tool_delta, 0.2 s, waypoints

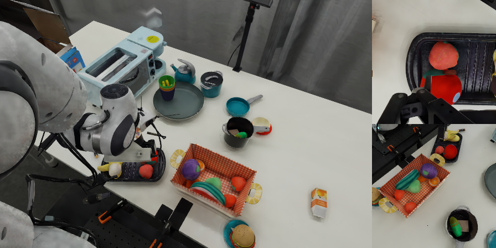R -176 752 411, 1 100 -1, -100 1 -1, 79. Camera 871, 0 80 60, 100 0 0

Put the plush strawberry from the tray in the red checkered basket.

R509490497500499502499
